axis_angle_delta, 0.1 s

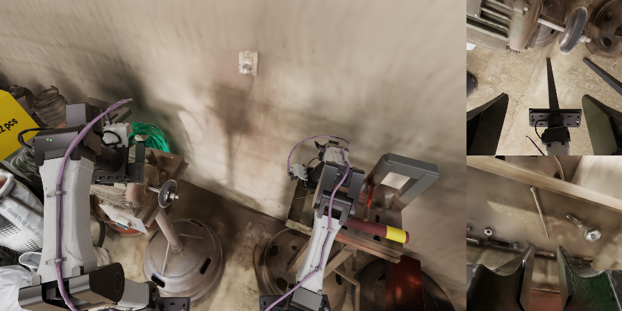R 434 -369 987, 10 27 -96, 99 -11 7, 27. L 269 256 1309, 47 -1 -88, 0 -100 1, 87. Camera -92 -43 1823, 65 1 -76, -1 -100 -2

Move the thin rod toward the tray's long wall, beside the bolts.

right position: -0.3 1.4 -3.2; rotation: 0.36 0.30 0.88 9.2; gripper: 2.8
